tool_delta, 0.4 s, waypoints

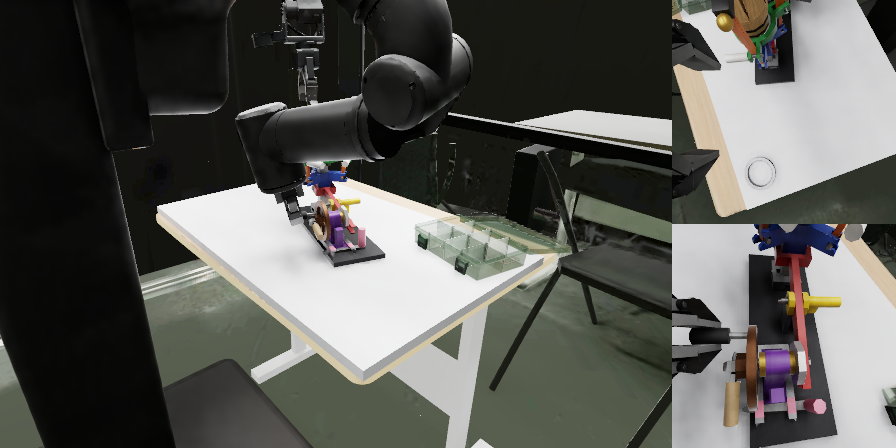R -86 328 811, 13 89 43, 31 38 -87, 17. L -73 141 1138, 4 99 -9, -28 10 95, 79. Camera 402, 0 40 92, 100 0 0

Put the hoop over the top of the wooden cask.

R500500500500500500483 L493606608494502508519
